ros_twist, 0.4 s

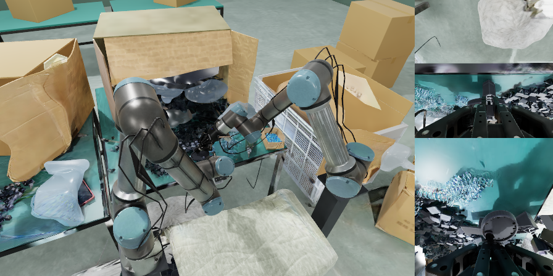R 423 104 55, 10 70 -71, -99 14 0, 0. L 327 100 58, 75 0 -66, 0 100 0, 15. Camera -512 412 1005, 70 -27 -66, -36 -93 0

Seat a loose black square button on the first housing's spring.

right_twist: {linear: {x: 0.000, y: 0.000, z: 0.000}, angular: {x: 0.00, y: 0.00, z: 0.00}}
right_gripper: {position: 0.000}
left_twist: {linear: {x: 0.000, y: -0.001, z: -0.009}, angular: {x: 0.00, y: 0.00, z: 0.00}}
left_gripper: {position: 0.000}
